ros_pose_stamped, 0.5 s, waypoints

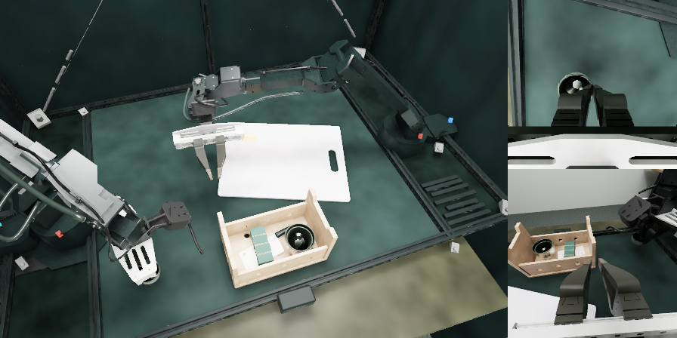R -59 106 154, -94 11 -32, 11 99 0, 13. L -172 291 71, 1 0 -100, 97 22 1, 3. Camera -461 150 705, 56 -19 -81, -31 -95 1
right_pose: {position: {x: -0.0590, y: 0.1060, z: 0.1544}, orientation: {x: -0.047, y: -0.812, z: -0.033, w: 0.582}}
right_gripper: {position: 0.0128}
left_pose: {position: {x: -0.1716, y: 0.2908, z: 0.0714}, orientation: {x: 0.624, y: 0.782, z: 0.004, w: 0.003}}
left_gripper: {position: 0.0029}

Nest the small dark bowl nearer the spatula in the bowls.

right_pose: {position: {x: -0.0589, y: 0.1061, z: 0.1544}, orientation: {x: -0.047, y: -0.812, z: -0.034, w: 0.581}}
right_gripper: {position: 0.0126}
left_pose: {position: {x: -0.1757, y: 0.2870, z: 0.0780}, orientation: {x: 0.623, y: 0.782, z: -0.005, w: 0.003}}
left_gripper: {position: 0.0000}
